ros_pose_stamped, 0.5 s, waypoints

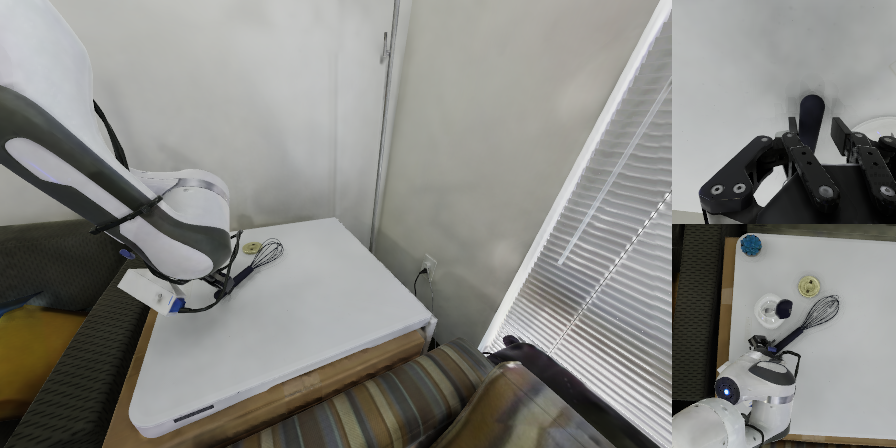R 631 163 28, 42 11 -90, -13 99 6, 39. Camera 405 -299 440, 76 46 -45, 54 -84 5
pose: {position: {x: 0.6310, y: 0.1628, z: 0.0283}, orientation: {x: -0.055, y: 0.974, z: 0.044, w: 0.218}}
gripper: {position: 0.0394}

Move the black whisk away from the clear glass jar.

pose: {position: {x: 0.6377, y: 0.1614, z: 0.0187}, orientation: {x: -0.061, y: 0.973, z: 0.043, w: 0.219}}
gripper: {position: 0.0395}
